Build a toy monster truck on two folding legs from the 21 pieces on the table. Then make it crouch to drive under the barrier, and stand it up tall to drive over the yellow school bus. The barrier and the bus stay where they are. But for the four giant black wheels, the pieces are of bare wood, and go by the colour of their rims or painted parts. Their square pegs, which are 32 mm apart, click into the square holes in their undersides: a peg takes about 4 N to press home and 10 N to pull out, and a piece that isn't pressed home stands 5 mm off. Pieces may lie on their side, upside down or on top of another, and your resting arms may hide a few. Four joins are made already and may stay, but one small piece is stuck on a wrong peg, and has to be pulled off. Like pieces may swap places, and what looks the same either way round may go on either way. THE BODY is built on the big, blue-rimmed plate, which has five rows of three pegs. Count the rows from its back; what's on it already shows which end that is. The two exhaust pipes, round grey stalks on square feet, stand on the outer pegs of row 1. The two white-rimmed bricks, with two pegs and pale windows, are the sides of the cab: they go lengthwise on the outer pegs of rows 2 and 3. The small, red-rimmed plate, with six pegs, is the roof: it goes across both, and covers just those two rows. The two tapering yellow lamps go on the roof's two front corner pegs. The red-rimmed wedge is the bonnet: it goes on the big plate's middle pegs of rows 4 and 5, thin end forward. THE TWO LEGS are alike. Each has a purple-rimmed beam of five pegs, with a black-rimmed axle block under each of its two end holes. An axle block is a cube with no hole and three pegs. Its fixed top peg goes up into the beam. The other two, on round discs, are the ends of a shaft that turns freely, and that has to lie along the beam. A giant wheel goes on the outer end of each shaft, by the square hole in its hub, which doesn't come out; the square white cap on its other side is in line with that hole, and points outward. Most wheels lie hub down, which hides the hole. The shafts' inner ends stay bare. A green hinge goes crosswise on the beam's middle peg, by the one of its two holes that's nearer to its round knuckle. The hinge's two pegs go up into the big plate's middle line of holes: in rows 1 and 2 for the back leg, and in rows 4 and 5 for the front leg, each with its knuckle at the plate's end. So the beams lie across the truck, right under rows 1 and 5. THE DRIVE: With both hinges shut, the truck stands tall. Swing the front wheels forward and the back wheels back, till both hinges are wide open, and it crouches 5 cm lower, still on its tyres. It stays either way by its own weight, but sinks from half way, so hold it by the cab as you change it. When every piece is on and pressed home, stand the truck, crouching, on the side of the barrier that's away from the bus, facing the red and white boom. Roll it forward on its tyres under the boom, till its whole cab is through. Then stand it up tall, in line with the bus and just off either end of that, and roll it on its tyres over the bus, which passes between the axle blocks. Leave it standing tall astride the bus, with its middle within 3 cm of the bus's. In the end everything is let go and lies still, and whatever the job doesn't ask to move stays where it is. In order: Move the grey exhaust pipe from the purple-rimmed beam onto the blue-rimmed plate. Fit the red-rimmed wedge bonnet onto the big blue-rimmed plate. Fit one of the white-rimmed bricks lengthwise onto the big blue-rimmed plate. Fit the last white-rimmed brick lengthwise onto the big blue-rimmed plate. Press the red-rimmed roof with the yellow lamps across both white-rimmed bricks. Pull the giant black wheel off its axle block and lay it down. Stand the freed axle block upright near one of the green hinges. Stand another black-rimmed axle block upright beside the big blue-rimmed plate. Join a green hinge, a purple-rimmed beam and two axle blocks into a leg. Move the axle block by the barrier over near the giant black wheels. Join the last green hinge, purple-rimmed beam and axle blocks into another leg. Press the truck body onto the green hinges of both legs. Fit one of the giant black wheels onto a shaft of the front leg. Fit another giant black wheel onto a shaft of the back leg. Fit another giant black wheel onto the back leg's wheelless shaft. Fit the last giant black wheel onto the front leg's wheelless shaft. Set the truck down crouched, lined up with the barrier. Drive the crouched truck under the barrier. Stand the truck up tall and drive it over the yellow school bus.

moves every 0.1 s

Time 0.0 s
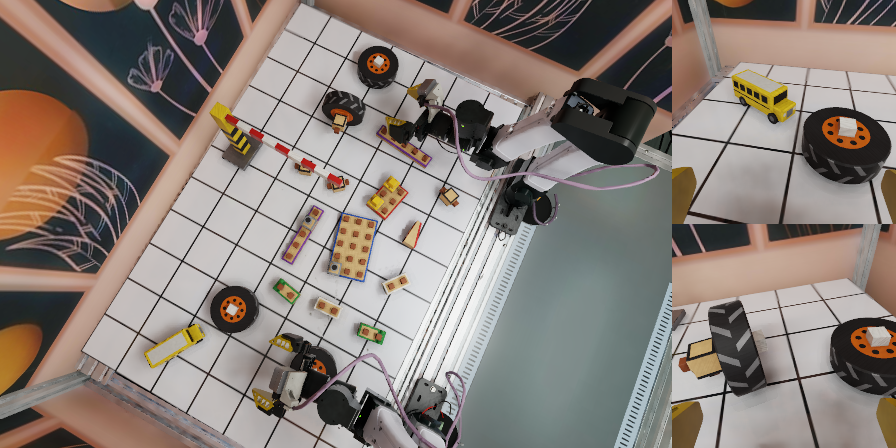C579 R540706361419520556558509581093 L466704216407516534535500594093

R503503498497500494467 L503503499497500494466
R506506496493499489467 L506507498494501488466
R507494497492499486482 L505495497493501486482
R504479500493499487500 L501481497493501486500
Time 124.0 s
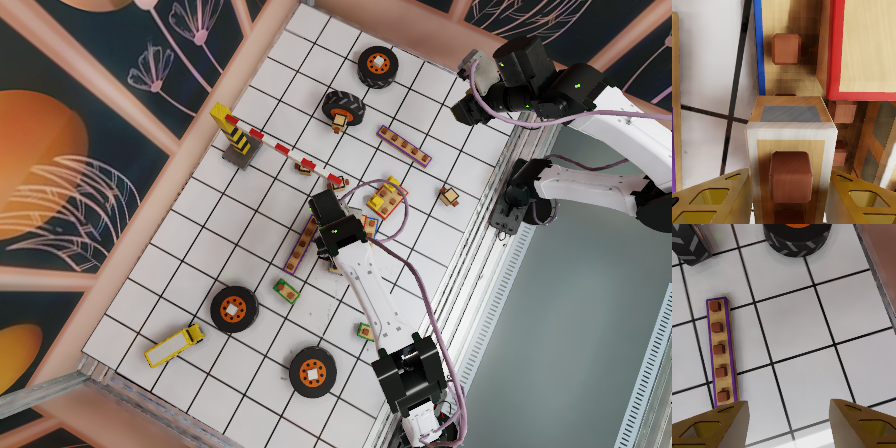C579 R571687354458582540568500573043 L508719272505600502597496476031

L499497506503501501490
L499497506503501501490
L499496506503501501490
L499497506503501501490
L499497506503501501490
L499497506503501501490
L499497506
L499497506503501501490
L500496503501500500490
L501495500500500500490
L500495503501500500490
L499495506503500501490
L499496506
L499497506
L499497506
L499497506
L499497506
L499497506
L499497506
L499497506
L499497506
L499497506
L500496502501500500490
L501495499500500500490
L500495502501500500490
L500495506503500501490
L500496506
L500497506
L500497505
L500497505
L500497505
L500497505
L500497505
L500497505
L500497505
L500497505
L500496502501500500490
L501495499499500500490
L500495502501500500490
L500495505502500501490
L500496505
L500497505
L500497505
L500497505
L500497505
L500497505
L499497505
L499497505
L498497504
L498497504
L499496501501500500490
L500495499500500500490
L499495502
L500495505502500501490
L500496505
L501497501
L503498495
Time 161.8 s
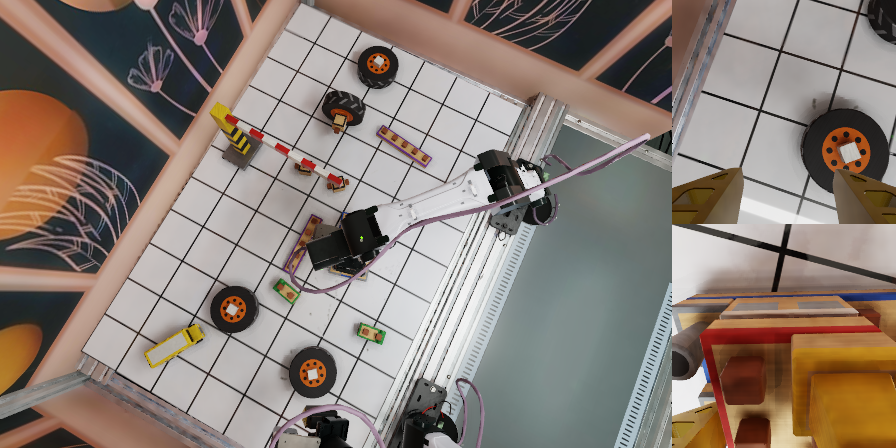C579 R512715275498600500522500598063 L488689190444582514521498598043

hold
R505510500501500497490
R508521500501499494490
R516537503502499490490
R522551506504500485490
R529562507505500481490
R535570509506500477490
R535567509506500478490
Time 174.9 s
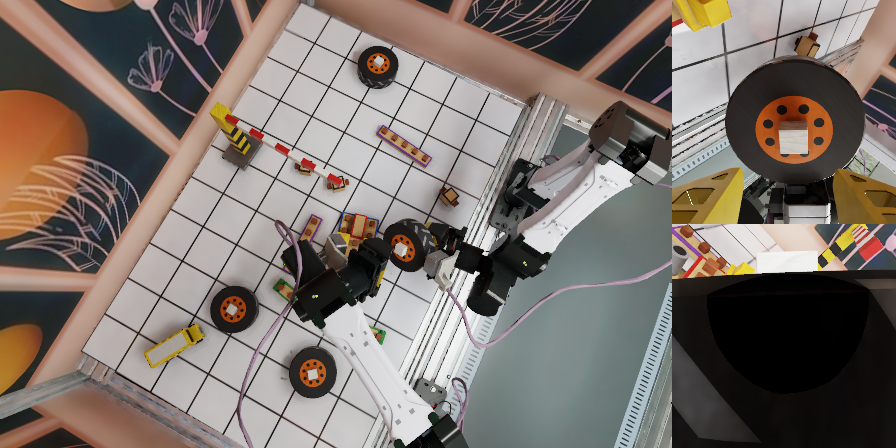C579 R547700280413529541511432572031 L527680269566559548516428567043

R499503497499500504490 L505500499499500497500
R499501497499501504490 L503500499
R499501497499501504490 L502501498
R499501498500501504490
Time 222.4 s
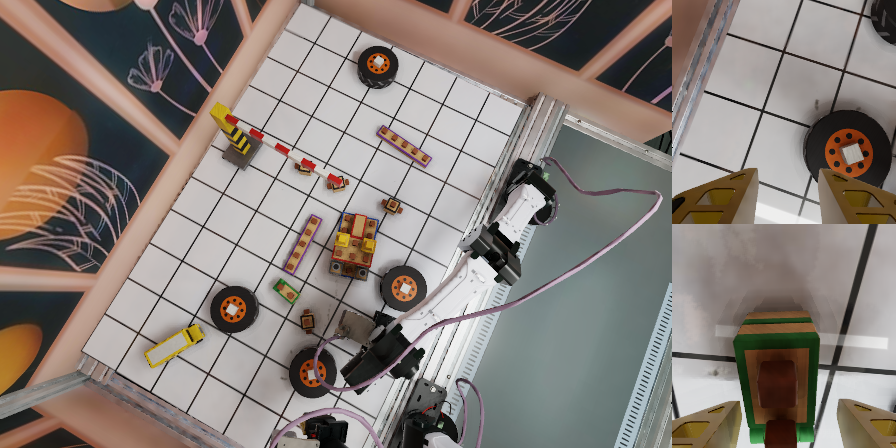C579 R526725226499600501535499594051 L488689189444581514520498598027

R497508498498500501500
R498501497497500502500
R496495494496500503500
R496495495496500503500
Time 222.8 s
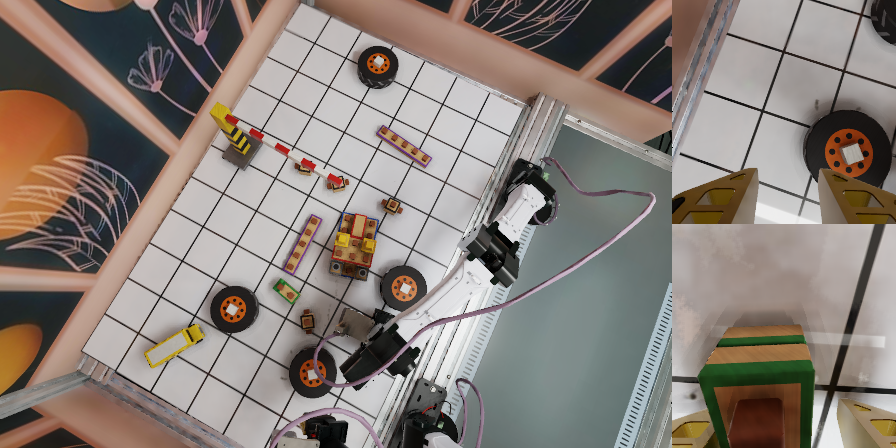C579 R527728227501600502535498594051 L488689189444581514520498598027

R495490494496500503500
R496490494496500503500
R496490494496500503500
R496490495496500503500
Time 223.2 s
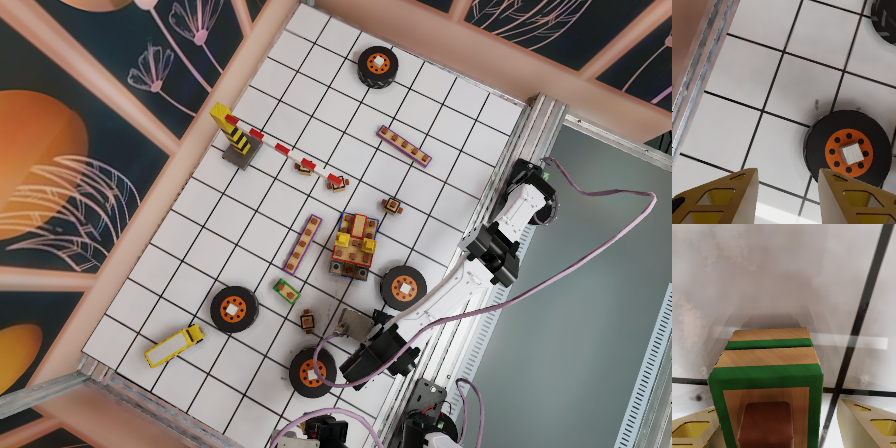C579 R526728226500600501535499594051 L488689189444581514520498598027

R497490496497500502500
R499492497
R500496498
R500498498
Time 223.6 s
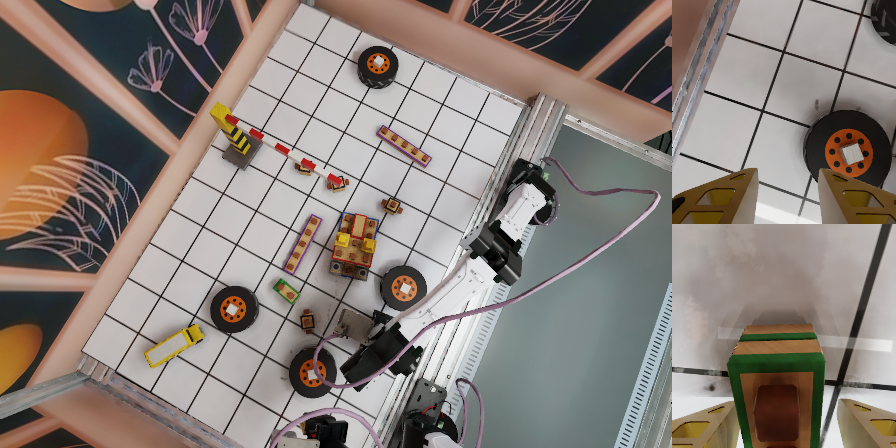C579 R526727226498600500535501594051 L488689189444581514520498598027

R500498498
R500498499
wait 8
R500499499500500500467
R500499499500500500467
R500500500500500500482
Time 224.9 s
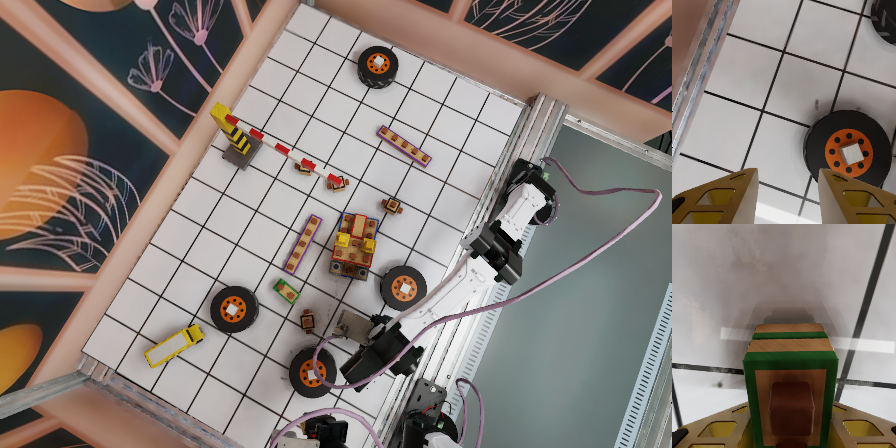C579 R525726225497600499535502594031 L488689189444581514520498598027

R501502501501500499489
R501503502501500499488
R502502501501500499488
R502504502
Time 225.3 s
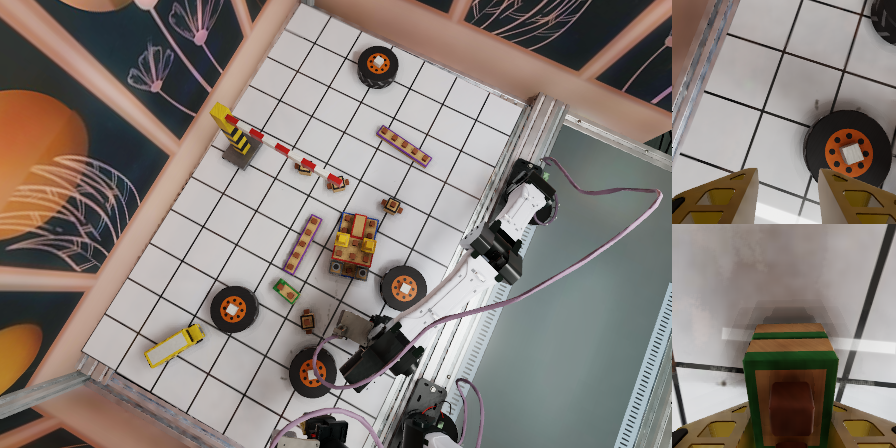C579 R525725225497600498535503594031 L488689189444581514520498598027

R502504502
R502504502
R502503502
R502503502
R502503501
R501503501
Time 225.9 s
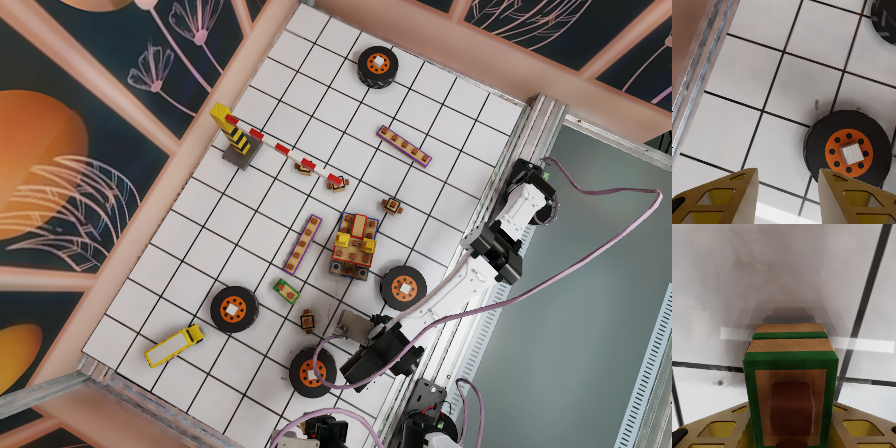C579 R525725226497600499535502594031 L488689189444581514520498598027

R501503501
R501503501
R501503501
R501503501
R501503501
R501503500
R501503501
R500503501
R500503501
R501503500
R501503500
R500503501
R500503501
R500502501
R501502500
R501502500
R501502500
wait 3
R504486506502497498490
R508470512503493497490
R505452524501486500490
R499439534498481503490
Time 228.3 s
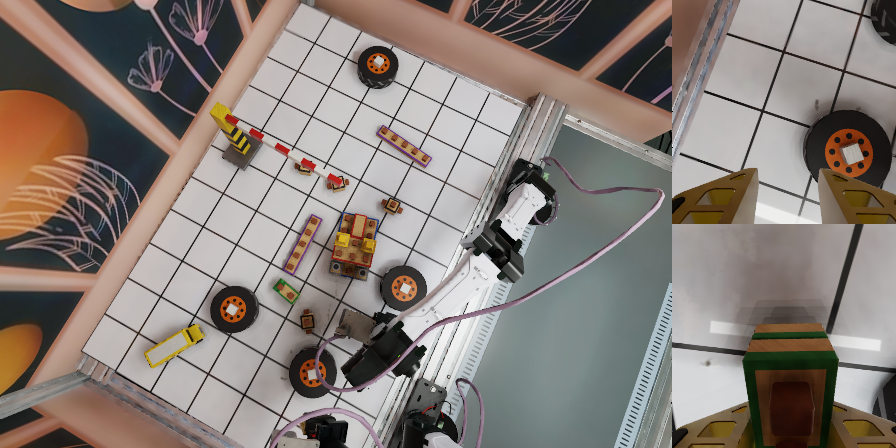C579 R527721229501600502529498596031 L488689189444581514520498598027

R502431551497478504490
R505421559495477506490
R516426564496476507490
R525437564496475506490
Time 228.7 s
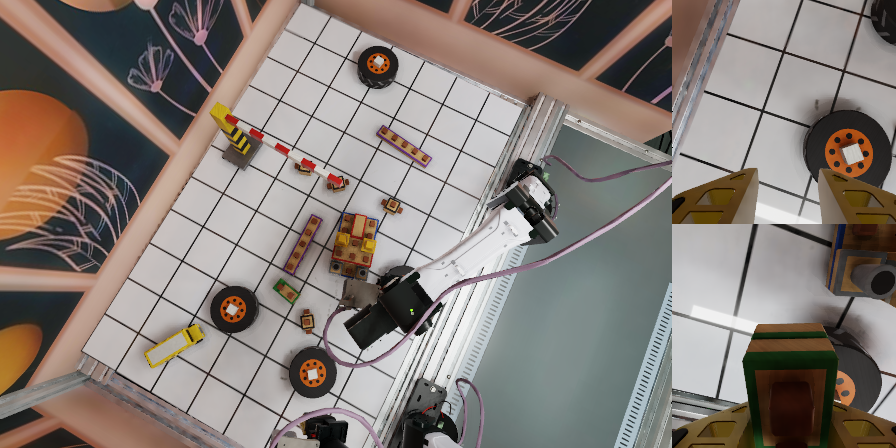C579 R531703249500600501511499599031 L488689189444581514520498598027

R532454564497473505490
R533464563497471506490
R531476565497468507490
R528482566496465508490
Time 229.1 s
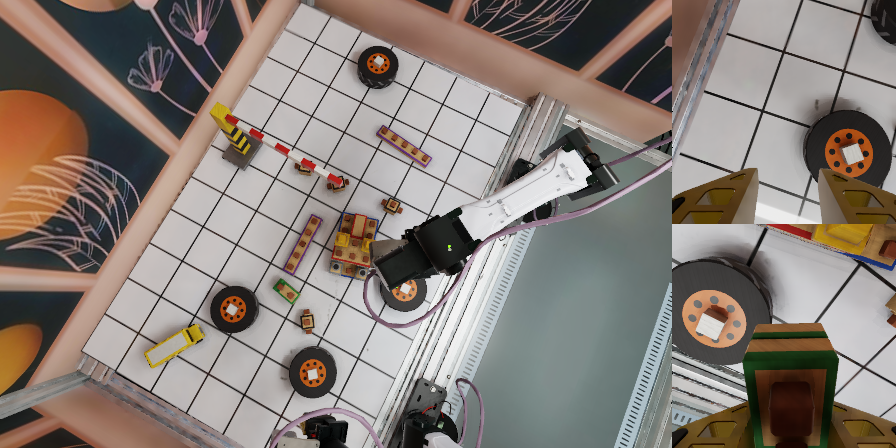C579 R545695273503600501487499599031 L488689189444581514520498598027

R521491568496462508490
R515497569497460508490
R503503567498459508490
R493505565498458508490
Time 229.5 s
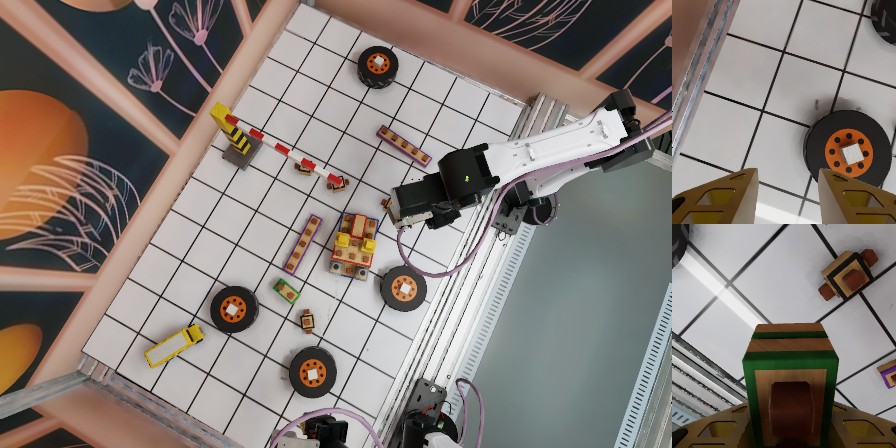C579 R553697298504600500459502591031 L488689189444581514520498598027

R478504566499459509490
R469504569500459509490
R467506573501461509490
R468512576502463507490
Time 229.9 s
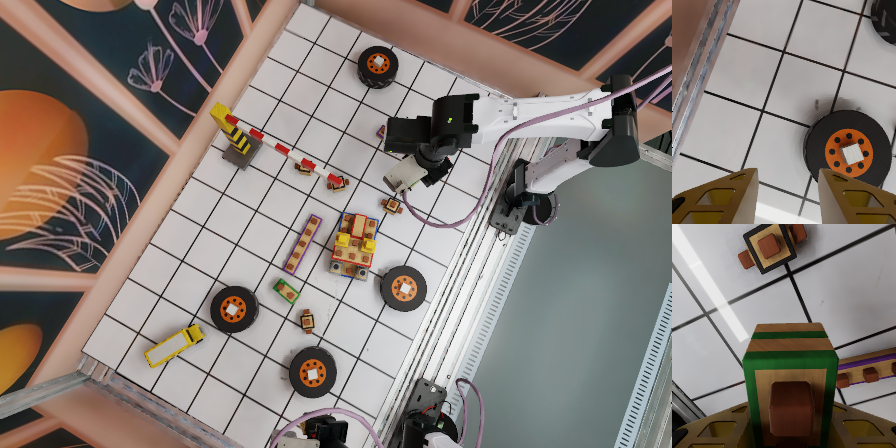C579 R549701322503600498435503576031 L488689189444581514520498598027

R470516573503468508490
R472516569503473510490
R478520554504480510490
R481524542504485509490
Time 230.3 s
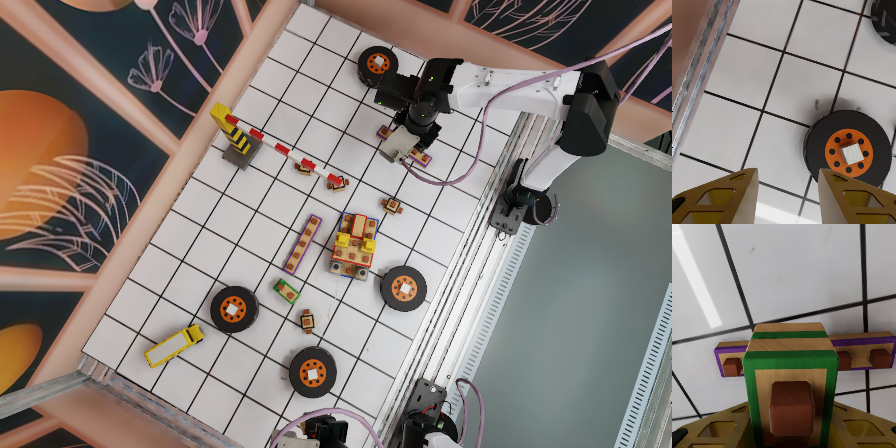C579 R547709341502600498423503564031 L488689189444581514520498598027

R489525522502491505490
R498527507500495501490
R499518502
R496508502501498502490
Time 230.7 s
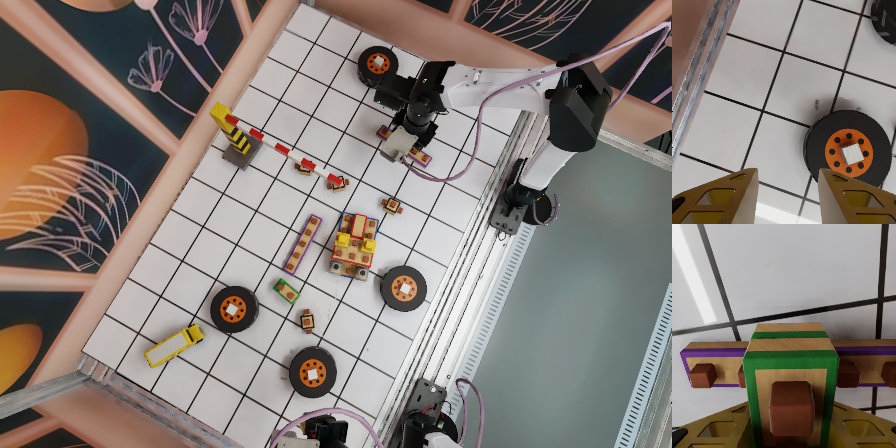C579 R547717345503600498420504559031 L488689189444581514520498598027

R491500503502498504490
R492499503501498504490
R493499503501498503490
R494499503501499503490
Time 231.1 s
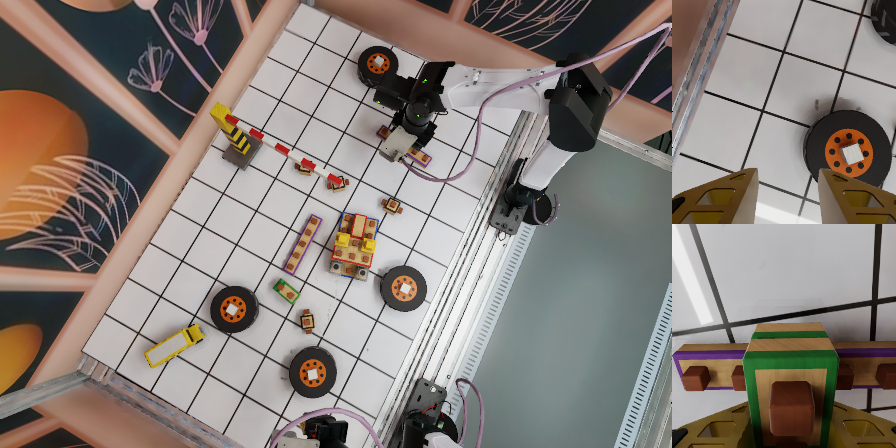C579 R546717345501600498419502559031 L488689189444581514520498598027

R494499502
R496499501
R497499500
hold
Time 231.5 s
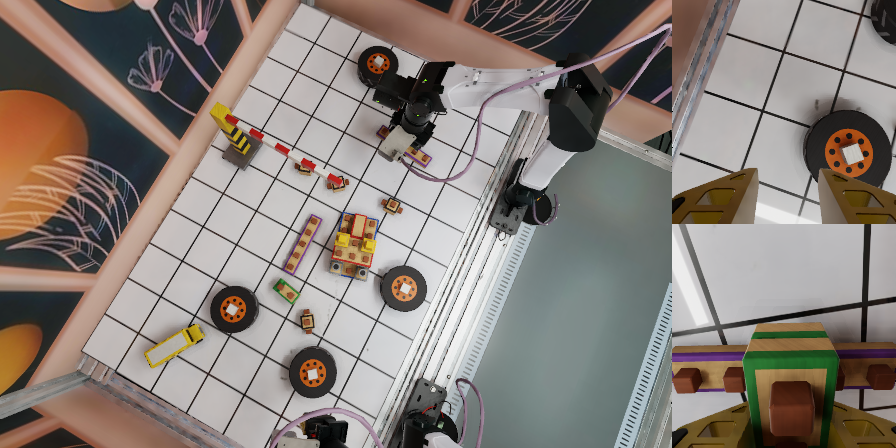C579 R545717346500600499419500559031 L488689189444581514520498598027

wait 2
R500499497
R501499495500499502490
R501502495
R501504496
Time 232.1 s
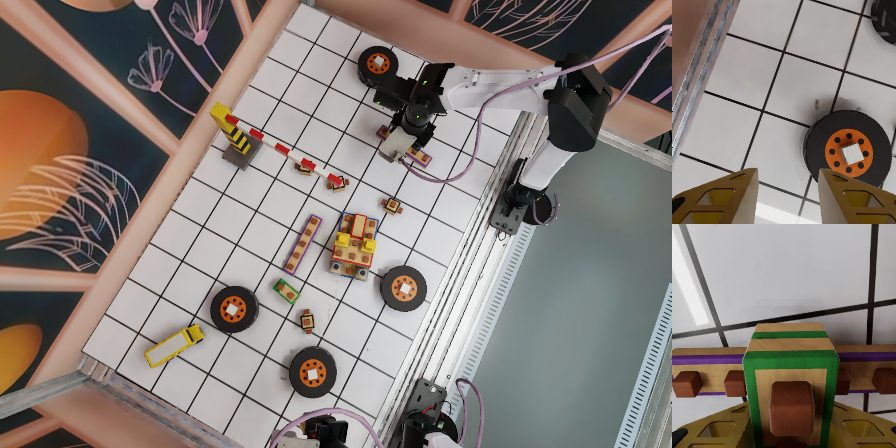C579 R546719346500600499419501559031 L488689189444581514520498598027

R499500497
R498497497
R498497497
R500497496
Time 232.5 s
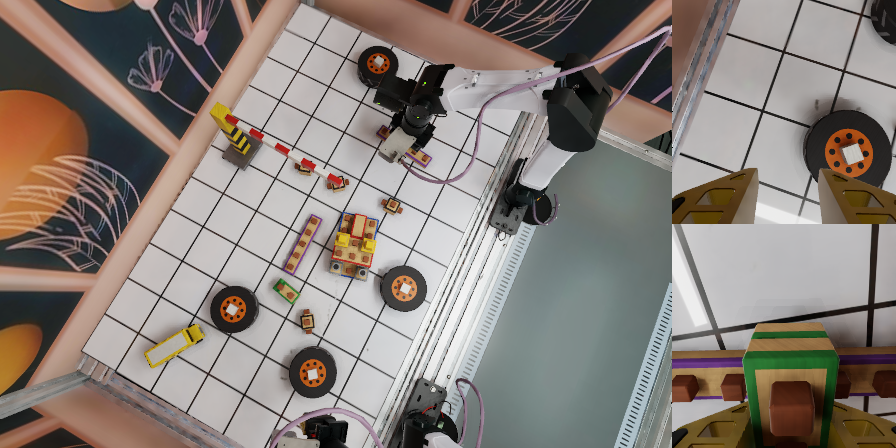C579 R546719346499600499419500559031 L488689189444581514520498598027

R500497496
R500497496
R499496497
R499496497
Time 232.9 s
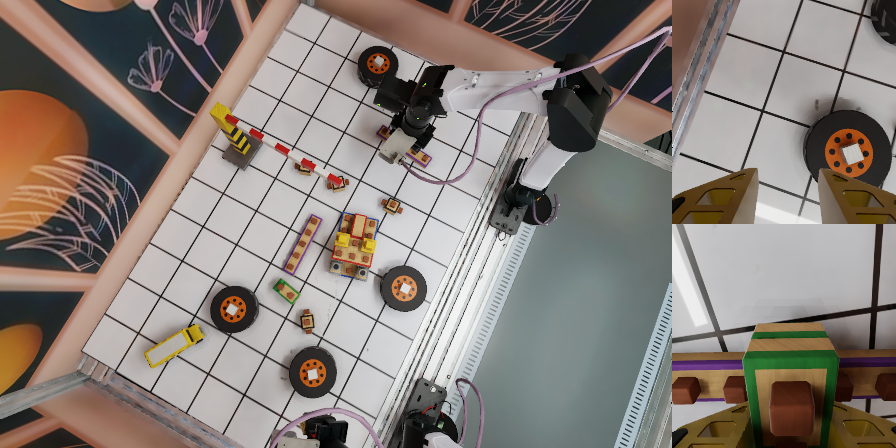C579 R546719345499600499419500558031 L488689189444581514520498598027

R499496498
R500496499
R500498500
hold
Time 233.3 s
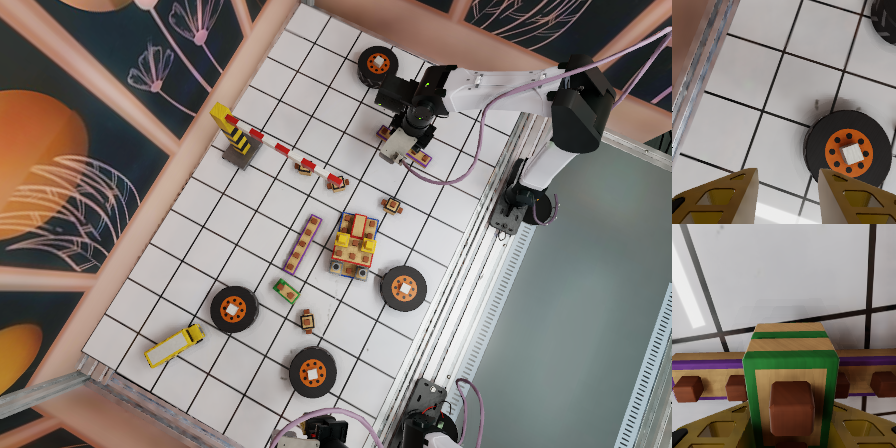C579 R546718345498600499418499558031 L488689189444581514520498598027

hold
hold
R501501501
R502501502
R502501502
R502501502
R501501503
R501501503
R501500503
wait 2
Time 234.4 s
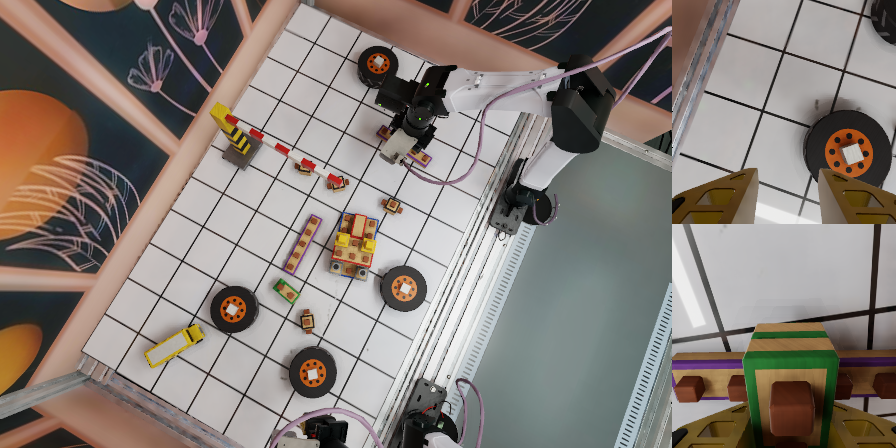C579 R546718345498600499418499557031 L488689189444581514520498598027

hold
R501505501499501499490
R502509500499501497490
R502509499499500497490
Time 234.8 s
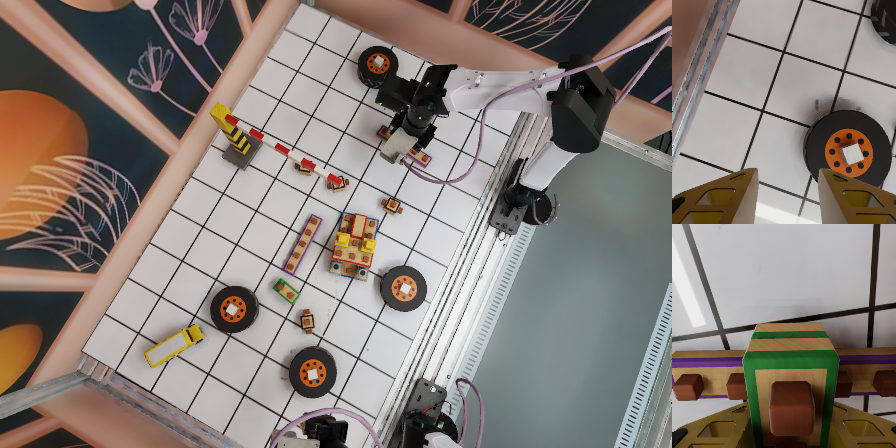C579 R546719345498600499418499558031 L488689189444581514520498598027

R502509499499500497490
R502509499499500497490
R502509499499500497490
R502509499
R502508499
R501506499
R502504499
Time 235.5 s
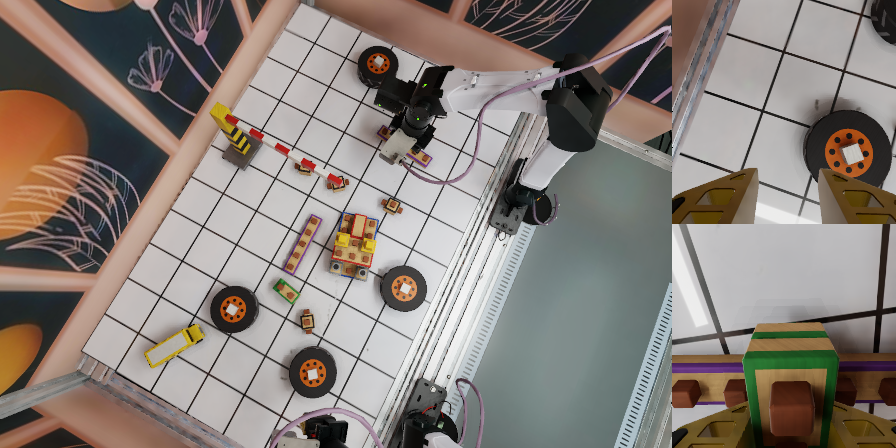C579 R546720345499600498418501558031 L488689189444581514520498598027

R501502499
hold
hold
hold
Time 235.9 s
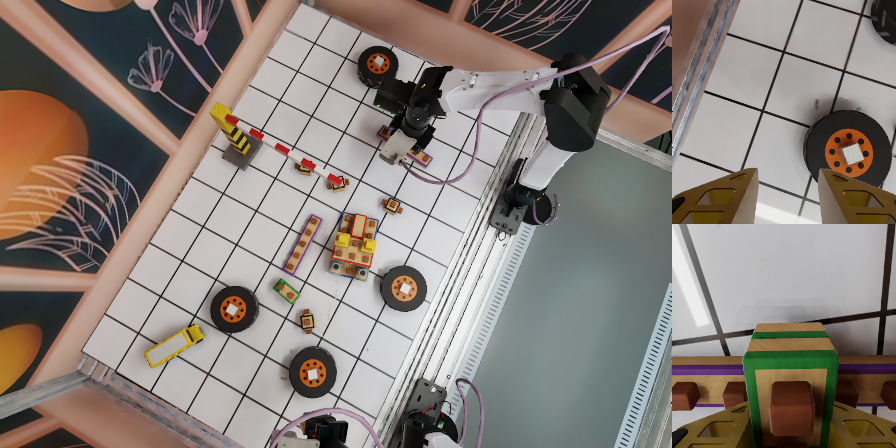C579 R546721345500600498418501558031 L488689189444581514520498598027

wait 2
R502504499500501499490
R504508498499501498490
R507513497498501496490
R510518495498501494490
R513520493497501493490
R516521492496501492490
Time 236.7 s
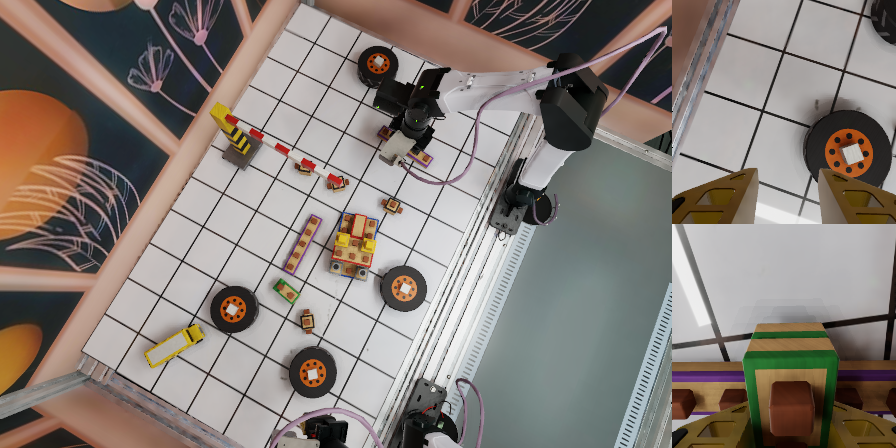C579 R547722345501600498418502558031 L488689189444581514520498598027

R515520492496501492490
R515519492496501492490
R508509497499501496490
R500500500501501500490
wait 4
R506485497499507497490
R512468493497512494490
R504459492498529495490
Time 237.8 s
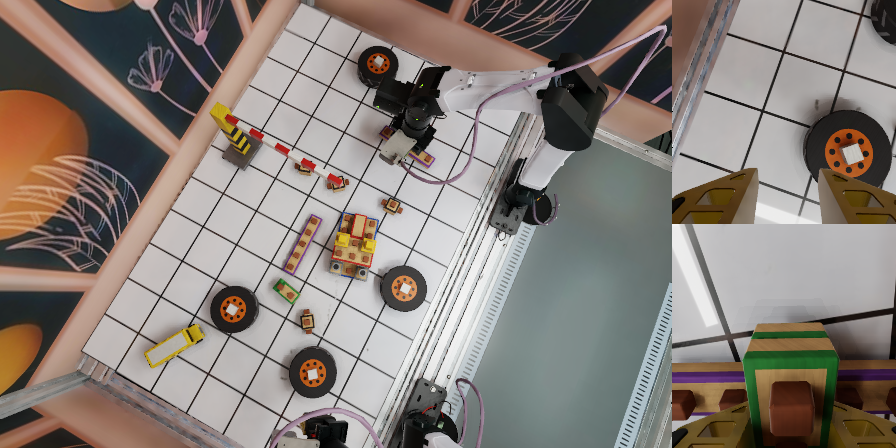C579 R548720344504600496422506563031 L488689189444581514520498598027

R493454492501543497490
R483458490503553500490
R481465487503556500490
R484473486502557500490
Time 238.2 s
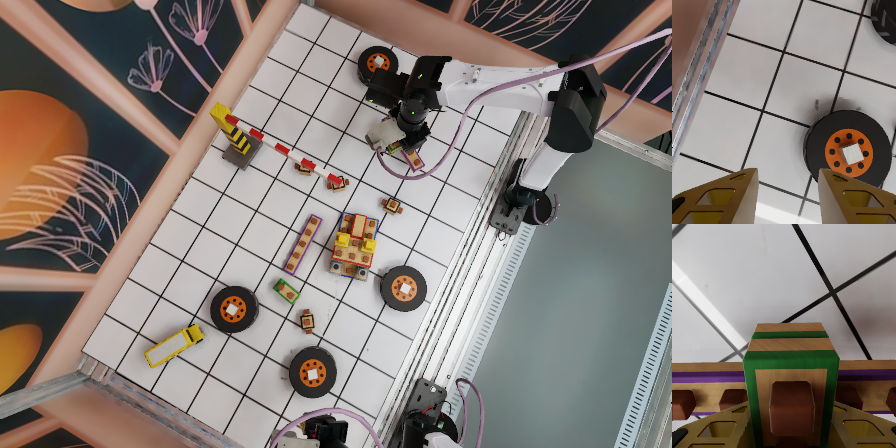C579 R542709342501600498457503590031 L488689189444581514520498598027

R485479486501558499490
R484483486501559499490
R482483486501559499490
R481483486501559500490
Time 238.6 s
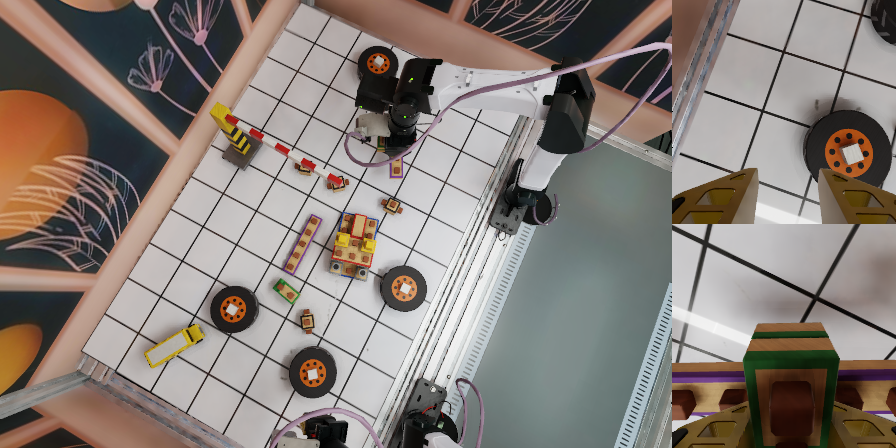C579 R537706338501600498502502600031 L488689189444581514520498598027

R482484486501559500490
R482486485501559501490
R481487484501558501490
R479489483501557502490
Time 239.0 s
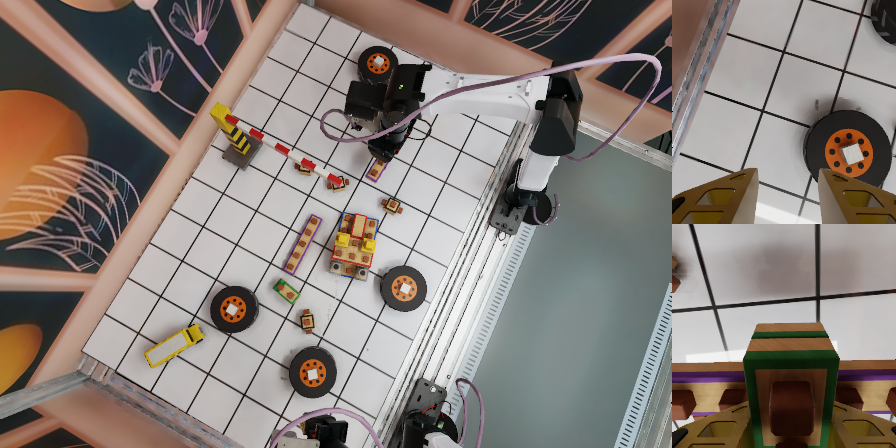C579 R531704334500600499552500585031 L488689189444581514520498598027

R478489484501557503490
R477492485500553504490
R477494486500549505490
R478500487500541505490
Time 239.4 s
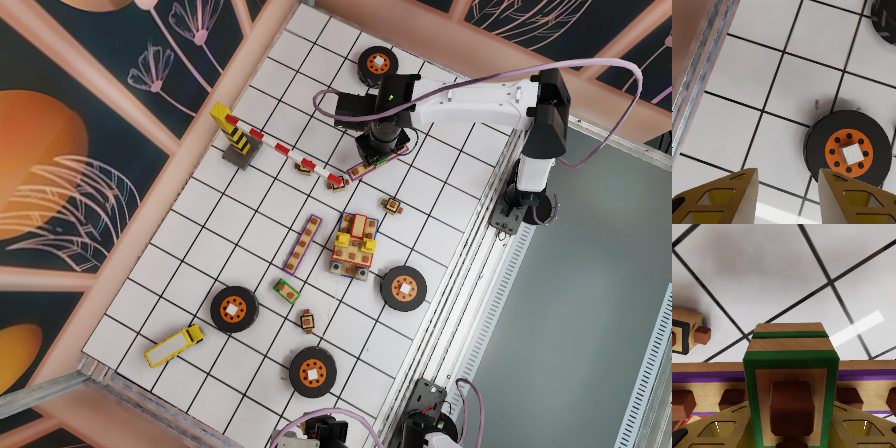C579 R525704329499600501589500546031 L488689189444581514520498598027

R478503489500534506490
R484509492500522504490
R490514494500513502490
R495512496501507501490
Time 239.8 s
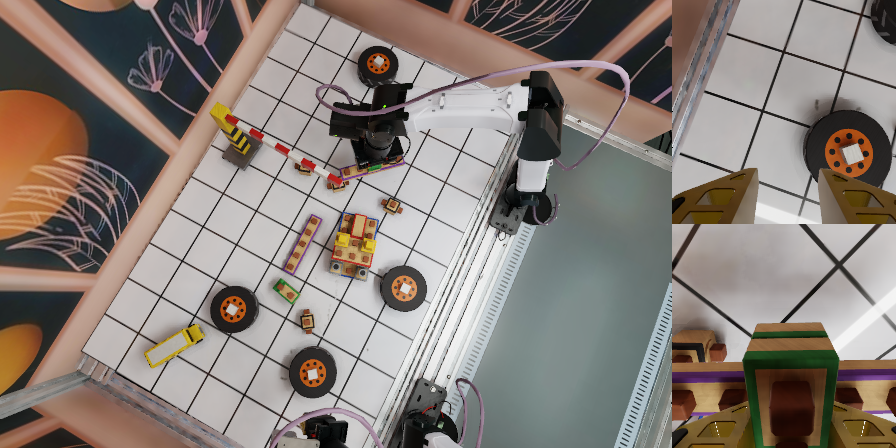C579 R522708327499600501596501527031 L488689189444581514520498598027

R497508497501504501490
R495502498501502502490
R494499499501502503490
R494499499501502502490
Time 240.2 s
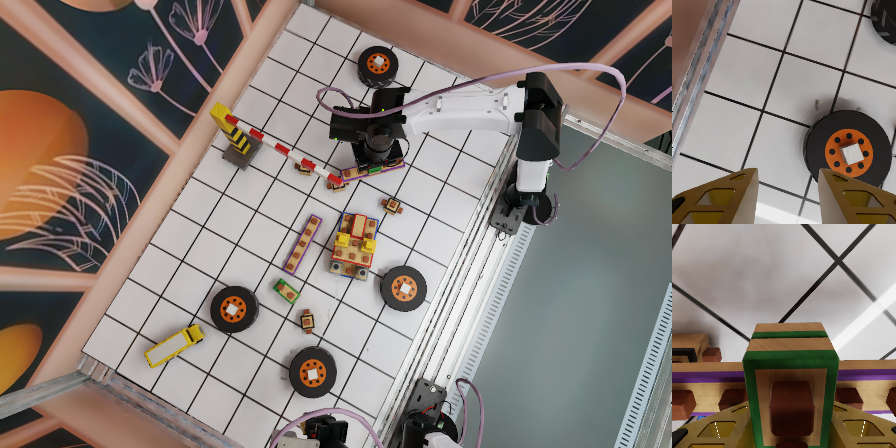C579 R522709326499600501597500526031 L488689189444581514520498598027

R495499499
R496499499
R496499499
R497499500
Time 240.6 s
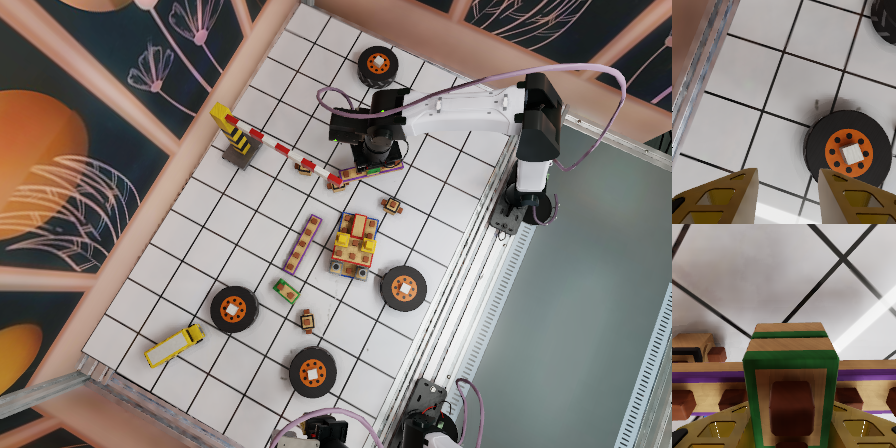C579 R522709326499600501597501524031 L488689189444581514520498598027

R498499500
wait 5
R499498501
R499499500
R499499500
R499499500
R499498500
R499499501
hold
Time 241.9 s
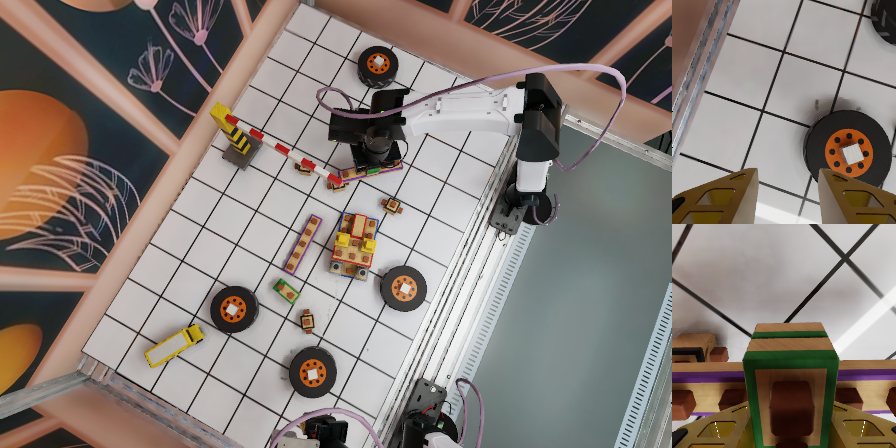C579 R521709326498600501597501524031 L488689189444581514520498598027

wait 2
R498500499
R496501499
R492501496500500501490
R490501494
